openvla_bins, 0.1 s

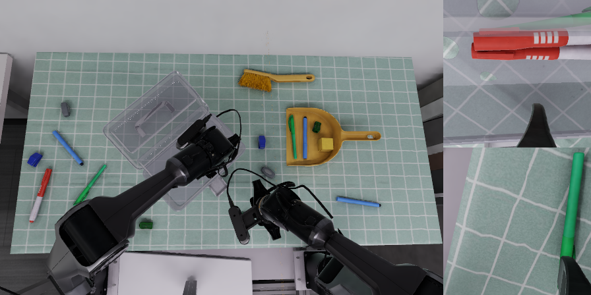R 102 165 779, -5 23 97, -32 -92 21, 24. L -10 35 788, 2 18 98, 72 -68 10, 49. Camera 868, 6 -21 -98

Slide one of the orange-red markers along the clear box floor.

127 129 134 129 127 128 96 129 130 137 124 126 128 128
